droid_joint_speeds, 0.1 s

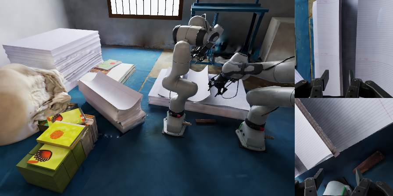R joints 27 -61 36 -174 52 126 56, 168 20 224, 8 33 -94, -55 -77 -31, 66. L joints -19 -4 -4 -116 26 100 -30, 498 190 339, 2 46 -89, 0 -89 -46, 44. Camera -1055 219 938, 80 21 -56, 25 -97 -1

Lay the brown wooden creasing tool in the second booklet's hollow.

[-0.02, -0.19, 0.47, 0.14, 0.04, -0.42, 1.12, 0.25, 0.25, -0.73, 0.59, -0.59, -0.30, 0.57, 0.80, 0.50]
